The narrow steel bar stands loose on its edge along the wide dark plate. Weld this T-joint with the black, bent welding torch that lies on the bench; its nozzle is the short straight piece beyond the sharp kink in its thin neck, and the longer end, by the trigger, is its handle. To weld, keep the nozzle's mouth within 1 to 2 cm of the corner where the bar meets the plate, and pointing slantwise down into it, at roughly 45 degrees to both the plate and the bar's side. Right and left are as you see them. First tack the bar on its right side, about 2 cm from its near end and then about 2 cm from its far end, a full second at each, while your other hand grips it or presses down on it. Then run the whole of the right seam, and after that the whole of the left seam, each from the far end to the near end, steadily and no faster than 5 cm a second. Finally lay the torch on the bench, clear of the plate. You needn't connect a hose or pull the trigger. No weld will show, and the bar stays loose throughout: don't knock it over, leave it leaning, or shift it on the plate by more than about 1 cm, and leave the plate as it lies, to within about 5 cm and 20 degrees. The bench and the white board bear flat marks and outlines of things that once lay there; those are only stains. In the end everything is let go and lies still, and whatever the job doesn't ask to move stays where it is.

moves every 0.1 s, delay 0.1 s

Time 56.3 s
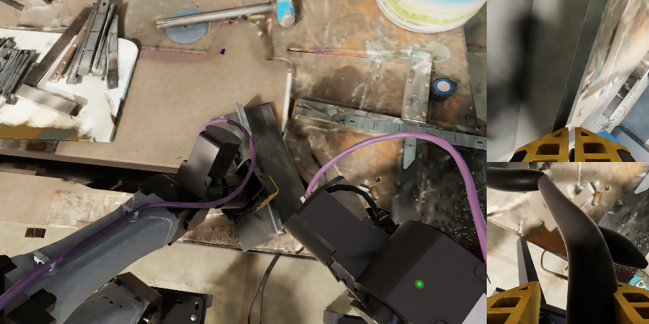C569 R533634269522592531581465546037 L503659294567572517559434546000

R490504508497499496490 L497505497
R489505508497498495490 L497505497
R491506506497498495490 L497505497
R493506505497499496490 L497505497
R494505505498499496490 L497505497
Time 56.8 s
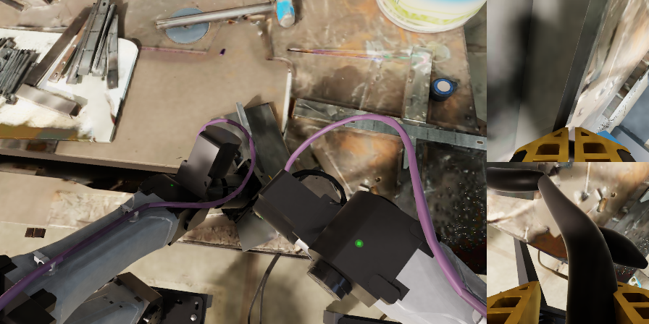C569 R528636272526592527579463549037 L503659294567572517559434546000

R494505505498499496490 L497505497
R494506505497499496490 L497505497
R496505504498499496490 L497505497
R498504502498499497490 L497505497
R500503500 L497505497
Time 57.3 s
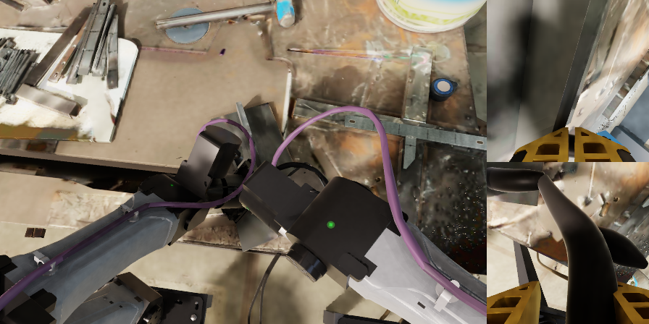C569 R526637274529592525577462551037 L503659294567572517559434546000

R501502499 L497505497
R502502499 L497505497
R502502499 L497505497
R502502499 L497505497
R502502499 L497505497
R502503499 L497505497
R502503499 L497505497
R502502499 L497505497
R502501499 L497505497
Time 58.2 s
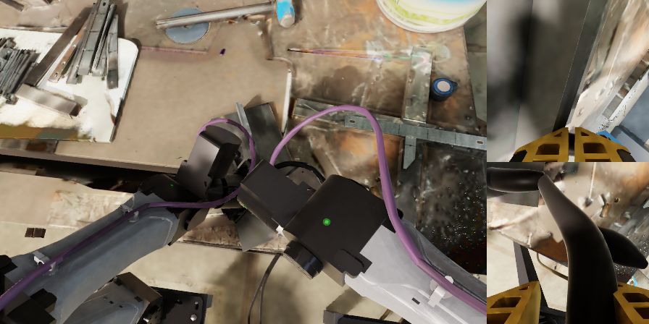C569 R526637274529592525577462551037 L503659294567572517559434546000

R502501499 L497505497
R503502497 L497505497
R503503496 L497505497
R504504495499499497490 L497505497
R504504494499498497490 L497505497
R505504494499499497490 L497505497
R506504495499499497490 L497505497
R507504495499500497490 L497505497
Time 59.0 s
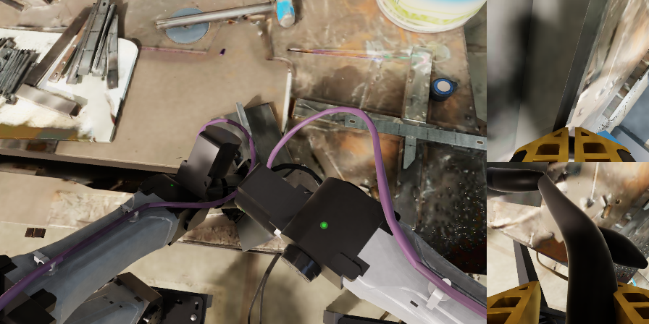C569 R525637274529592526576462552037 L503659294567572517559434546000

R507504496499500497490 L497505497
R507504496499500497490 L497505497
R507504496499500497490 L497505497
R507504496499500497490 L497505497
R507504495499500497490 L497505497
R507504496499500497490 L497505497
R506504496 L497505497
R506503497 L497505497
R506503497 L497505497
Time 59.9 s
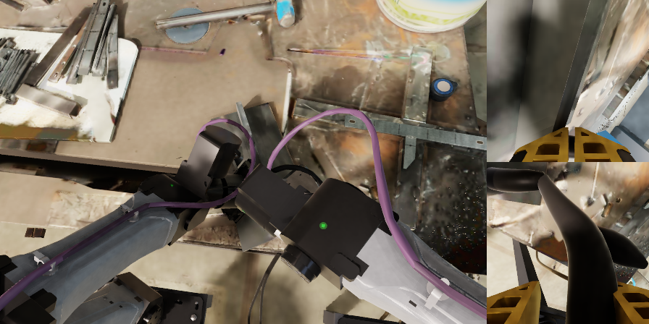C569 R525638273529592525576462553037 L503659294567572517559434546000

R505502497 L497505497
R505502497 L497505497
R505502497 L497505497
R505502497 L497505497
R505502497 L497505497
R505502497 L497505497
R505501498 L497505497
R504500499 L497505497
R503499500 L497505497
R503499500 L497505497
R503499500 L497505497
R503499500 L497505497
R503499500 L497505497
R502499500 L497505497
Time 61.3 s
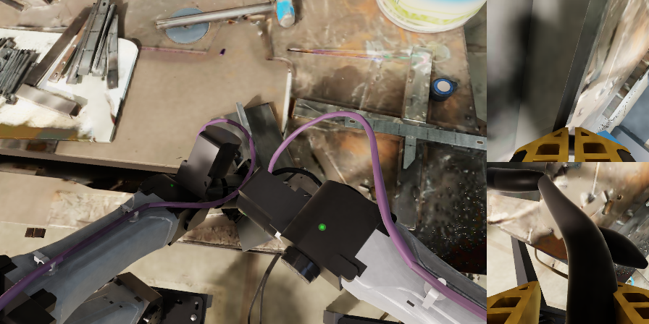C569 R526638273530592524575461553037 L503659294567572517559434546000

R502499500 L497505497
L497505497
R504497499501501501490 L497505497
R507496499501502502490 L497505497
R514491498504505505490 L497505497
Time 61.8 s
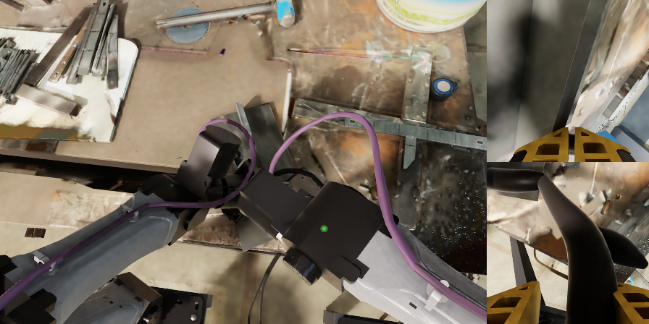C569 R526638273530592525575461553037 L503659294567572517559434546000

R520488498506508507490 L497505497
R521486504506511507490 L497505497
R518485510506512506490 L497505497
R506488525502512502490 L497505497
R496488537501511501490 L497505497
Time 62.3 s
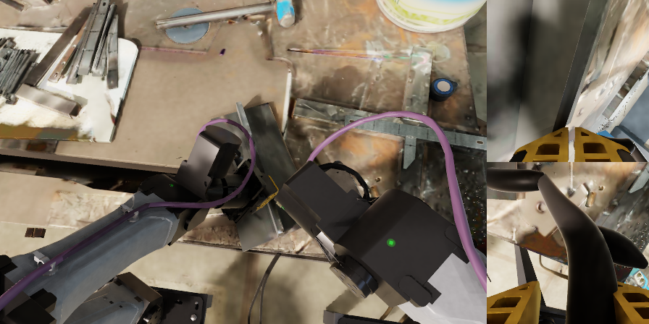C569 R534634273527592528584463540037 L503659294567572517559434546000

R489488538501508501490 L497505497
R484490542502506502490 L497505497
R482492545502506502490 L497505497
R481493548502506502490 L497505497
R481495550502505502490 L497505497
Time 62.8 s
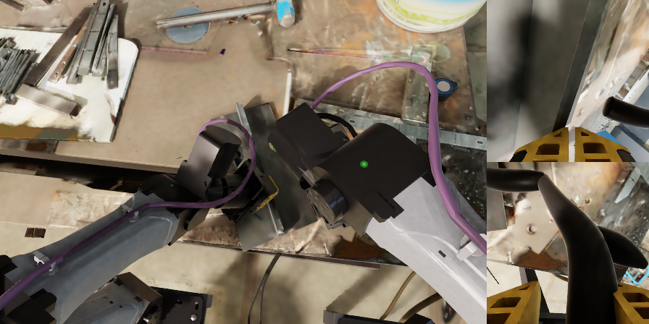C569 R532631286532592523587462531037 L503659294567572517559434546000

R481496549503504503490 L497505497
R481496549504504503490 L497505497
R480498550504503503490 L497505497
R479499551504503503490 L497505497
R481500547504503503490 L497505497
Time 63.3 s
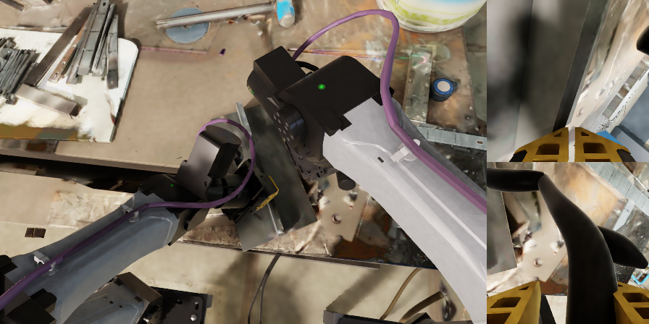C569 R526631302533592521589462526037 L503659294567572517559434546000

R482502543504502503490 L497505497
R484502538504501503490 L497505497
R485502535504501503490 L497505497
R488502528504501503490 L497505497
R489502524503501503490 L497505497
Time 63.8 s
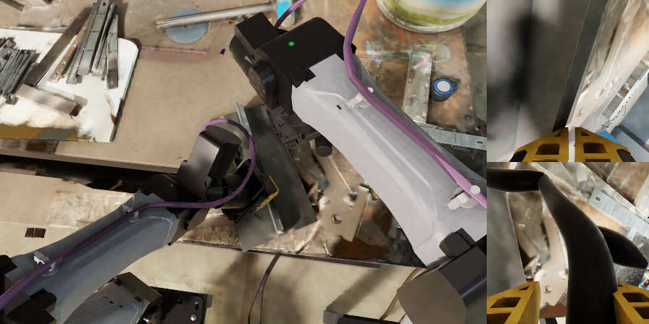C569 R520633315532592523590463524037 L503659294567572517559434546000

R489502523503500503490 L497505497
R488502523503500503490 L497505497
R489503521503500502490 L497505497
R489502519503500502490 L497505497
R490501517503500502490 L497505497
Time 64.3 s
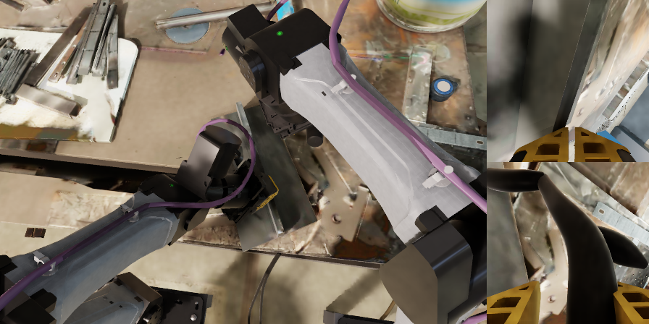C569 R518634319532592523590463523037 L503659294567572517559434546000

R491501517503500502490 L497505497
R491501518503500502490 L497505497
R491502517503500502490 L497505497
R493501515503500502490 L497505497
R495501512502500502490 L497505497
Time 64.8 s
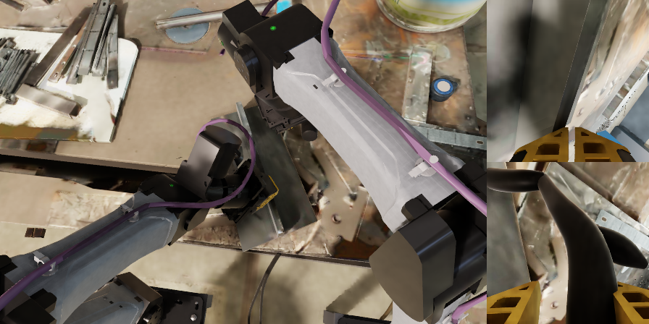C569 R516635322531592524590463523037 L503659294567572517559434546000

R495499512503500502490 L497505497
R494499512503500502490 L497505497
R494499512503500502490 L497505497
R495499512503500502490 L497505497
R495499512503500502490 L497505497
R495499512503500502490 L497505497
R494499512503500502490 L497505497
R494499512503500502490 L497505497
R495500510502500502490 L497505497
R496500509 L497505497
